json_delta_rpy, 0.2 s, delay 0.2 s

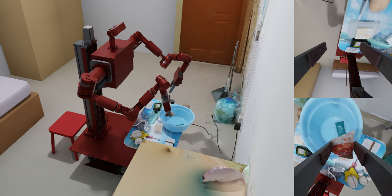R 441 -70 175, 21 20 -96, 40 -91 -11, 47. L 349 288 140, -41 -9 -91, 24 -97 -1, 80. Camera 784 -1473 1279, -28 78 -56, 94 34 0

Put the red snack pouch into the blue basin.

{"right": {"position": {"x": 0.7, "y": 7.9, "z": -8.1}, "rotation": {"roll": 0.1, "pitch": 0.1, "yaw": 0.1}, "grip": 0.31}, "left": {"grip": 0.83}}
